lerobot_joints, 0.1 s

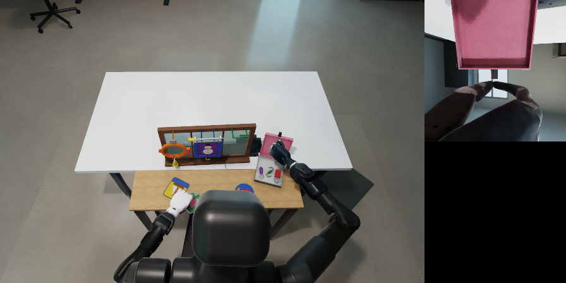R joints -52 -55 53 7 -95 -4 -4, 599 -272 182, 91 -22 -34, 24 97 0, 0, tips 1 97 165, 2 122 176, -12 97 120, -32 101 120, -51 103 118. L joints -4 30 -22 -33 70 5 -36, 354 151 7, 27 -12 -96, 84 -46 29, 0, tips -13 116 153, -13 147 158, 5 116 106, 20 117 104, 41 119 104. Camera -81 41 1200, 56 1 -83, 3 -100 1
{"right_j1.pos": -51.9, "right_j2.pos": -55.2, "right_j3.pos": 53.1, "right_j4.pos": 6.8, "right_j5.pos": -95.5, "right_j6.pos": -3.9, "right_j7.pos": -4.5, "right_grip.pos": 0, "right_thumb_x.pos": 0.9, "right_thumb_y.pos": 97.1, "right_thumb_z.pos": 164.7, "right_index_x.pos": 1.7, "right_index_y.pos": 122.4, "right_index_z.pos": 175.6, "right_middle_x.pos": -12.0, "right_middle_y.pos": 96.7, "right_middle_z.pos": 120.1, "right_ring_x.pos": -32.1, "right_ring_y.pos": 100.8, "right_ring_z.pos": 119.7, "right_little_x.pos": -50.6, "right_little_y.pos": 103.1, "right_little_z.pos": 118.4, "left_j1.pos": -4.3, "left_j2.pos": 30.5, "left_j3.pos": -22.3, "left_j4.pos": -32.7, "left_j5.pos": 70.2, "left_j6.pos": 5.0, "left_j7.pos": -35.5, "left_grip.pos": 0, "left_thumb_x.pos": -12.8, "left_thumb_y.pos": 116.5, "left_thumb_z.pos": 152.7, "left_index_x.pos": -12.6, "left_index_y.pos": 146.9, "left_index_z.pos": 157.7, "left_middle_x.pos": 4.7, "left_middle_y.pos": 115.9, "left_middle_z.pos": 106.3, "left_ring_x.pos": 20.2, "left_ring_y.pos": 116.6, "left_ring_z.pos": 103.6, "left_little_x.pos": 41.1, "left_little_y.pos": 119.2, "left_little_z.pos": 104.4}

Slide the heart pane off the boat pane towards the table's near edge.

{"right_j1.pos": -51.9, "right_j2.pos": -55.2, "right_j3.pos": 53.1, "right_j4.pos": 6.8, "right_j5.pos": -95.5, "right_j6.pos": -3.9, "right_j7.pos": -4.5, "right_grip.pos": 0, "right_thumb_x.pos": 1.0, "right_thumb_y.pos": 97.2, "right_thumb_z.pos": 164.7, "right_index_x.pos": 1.7, "right_index_y.pos": 122.5, "right_index_z.pos": 175.7, "right_middle_x.pos": -12.0, "right_middle_y.pos": 96.7, "right_middle_z.pos": 120.1, "right_ring_x.pos": -32.1, "right_ring_y.pos": 100.8, "right_ring_z.pos": 119.7, "right_little_x.pos": -50.6, "right_little_y.pos": 103.1, "right_little_z.pos": 118.4, "left_j1.pos": -3.6, "left_j2.pos": 28.7, "left_j3.pos": -22.3, "left_j4.pos": -33.3, "left_j5.pos": 70.9, "left_j6.pos": 4.3, "left_j7.pos": -37.4, "left_grip.pos": 0, "left_thumb_x.pos": -12.8, "left_thumb_y.pos": 116.1, "left_thumb_z.pos": 152.9, "left_index_x.pos": -12.6, "left_index_y.pos": 147.4, "left_index_z.pos": 157.9, "left_middle_x.pos": 4.7, "left_middle_y.pos": 115.9, "left_middle_z.pos": 106.2, "left_ring_x.pos": 20.2, "left_ring_y.pos": 116.6, "left_ring_z.pos": 103.6, "left_little_x.pos": 41.1, "left_little_y.pos": 119.2, "left_little_z.pos": 104.4}
